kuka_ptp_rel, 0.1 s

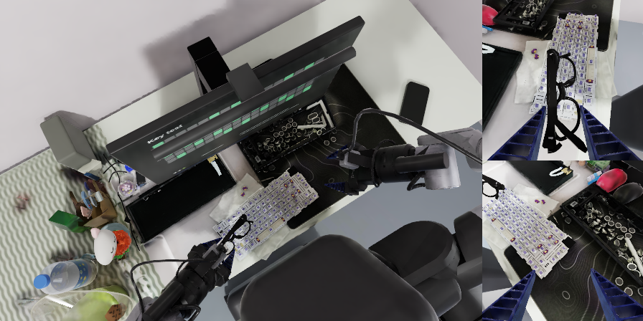R joints -39 -112 94 -125 -33 -16 -67, 220 -304 121, 41 55 -73, 77 -64 -5, 79. L joints -2 63 -47 -133 46 30 111, 196 53 77, 23 -73 -64, -96 -29 -1, 48. Camera 193 6 1014, 20 -12 -97, -52 -85 0

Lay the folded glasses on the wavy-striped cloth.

R: PTP_REL {A1 0.23, A2 -0.82, A3 0.07, A4 0.42, A5 -3.05, A6 0.15, A7 -0.50}
R: GRIP(79.6)
L: PTP_REL {A1 3.93, A2 0.29, A3 1.90, A4 -0.58, A5 -2.49, A6 -1.79, A7 -1.19}
L: GRIP(41.1)
